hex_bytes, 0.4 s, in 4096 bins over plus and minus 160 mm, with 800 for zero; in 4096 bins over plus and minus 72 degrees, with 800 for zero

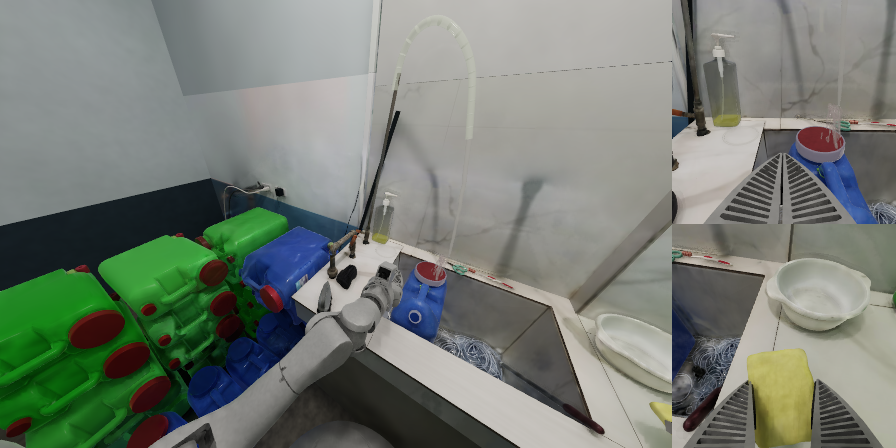R 707 537 103, 35 74 57, 89 -7 -44, 65. L 220 494 498, 54 31 78, 82 0 -57, 0. Base. Camera 637, 0 50 87, 100 0 0

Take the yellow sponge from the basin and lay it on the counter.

4826C889984D70386395A800800800800800800FFF800800800
